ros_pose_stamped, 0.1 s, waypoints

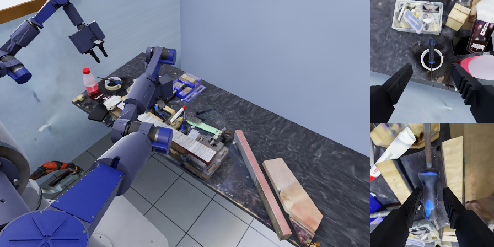R 574 33 71, 4 3 -100, -98 22 -3, 29. L 589 422 164, 13 -42 -90, -96 -29 0, 50. Camera 86 -555 806, 51 45 -74, 66 -75 0
right_pose: {position: {x: 0.5742, y: 0.0334, z: 0.0706}, orientation: {x: -0.625, y: 0.780, z: 0.000, w: 0.024}}
right_gripper: {position: 0.0286}
left_pose: {position: {x: 0.5891, y: 0.4219, z: 0.1639}, orientation: {x: 0.784, y: -0.578, z: 0.181, w: 0.135}}
left_gripper: {position: 0.0500}

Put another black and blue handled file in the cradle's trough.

right_pose: {position: {x: 0.5742, y: 0.0334, z: 0.1006}, orientation: {x: -0.698, y: 0.716, z: 0.001, w: 0.020}}
right_gripper: {position: 0.0283}
left_pose: {position: {x: 0.5884, y: 0.4220, z: 0.1630}, orientation: {x: 0.785, y: -0.579, z: 0.177, w: 0.132}}
left_gripper: {position: 0.0498}
